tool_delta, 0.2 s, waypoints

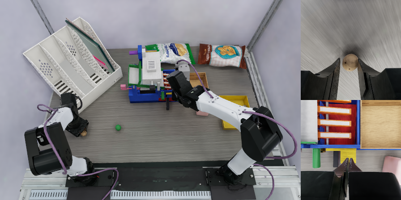R 112 826 503, -2 68 74, 100 2 1, 0. L -354 942 352, -23 97 10, 48 3 88, 29. Camera 964, -2 87 49, 100 2 0

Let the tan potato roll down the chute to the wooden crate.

R500500500500500500500 L497500501501500499471
